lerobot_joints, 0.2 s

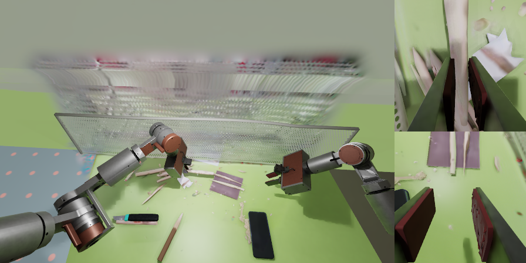R joints 125 -56 -111 -88 70 88 -49, 468 -291 130, 20 54 -82, 94 -35 0, 30. L joints -123 -101 138 -68 -24 83 50, 560 63 63, 9 -27 -96, -98 14 -13, 10. Torso joints 84. Base. Camera 61 -1 814, 71 1 -71, 1 -100 -1
{"right_j1.pos": 125.1, "right_j2.pos": -55.6, "right_j3.pos": -110.5, "right_j4.pos": -87.7, "right_j5.pos": 70.1, "right_j6.pos": 87.7, "right_j7.pos": -48.7, "right_grip.pos": 35, "left_j1.pos": -122.6, "left_j2.pos": -100.7, "left_j3.pos": 138.3, "left_j4.pos": -68.5, "left_j5.pos": -23.6, "left_j6.pos": 82.5, "left_j7.pos": 49.7, "left_grip.pos": 12, "t1.pos": 83.9, "forward.pos": 0.0, "left.pos": 0.0, "turn_left.pos": 0.0}

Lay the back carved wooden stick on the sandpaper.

{"right_j1.pos": 125.1, "right_j2.pos": -55.6, "right_j3.pos": -110.5, "right_j4.pos": -87.7, "right_j5.pos": 70.1, "right_j6.pos": 87.6, "right_j7.pos": -48.7, "right_grip.pos": 36, "left_j1.pos": -124.0, "left_j2.pos": -108.2, "left_j3.pos": 147.0, "left_j4.pos": -62.1, "left_j5.pos": -24.1, "left_j6.pos": 79.5, "left_j7.pos": 48.7, "left_grip.pos": 0, "t1.pos": 83.9, "forward.pos": 0.0, "left.pos": 0.0, "turn_left.pos": 0.0}
